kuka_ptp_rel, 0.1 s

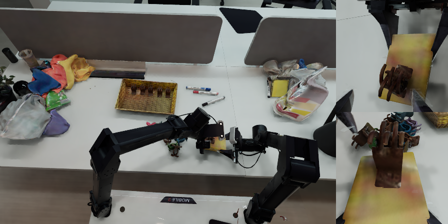R joints -9 100 46 -33 -70 -89, 287 -179 57, 15 92 -35, 99 -16 -2, 60. L joints -55 108 86 -26 2 39, 295 -121 129, 32 -58 -75, -93 -6 -35, 49. Camera -113 45 896, 56 2 -83, 5 -100 1

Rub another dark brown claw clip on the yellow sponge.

R: PTP_REL {A1 0.00, A2 -0.06, A3 0.03, A4 -0.09, A5 0.00, A6 0.00}
R: GRIP(21.0)
L: PTP_REL {A1 1.86, A2 4.71, A3 8.78, A4 -9.20, A5 4.99, A6 3.30}
L: GRIP(50.2)
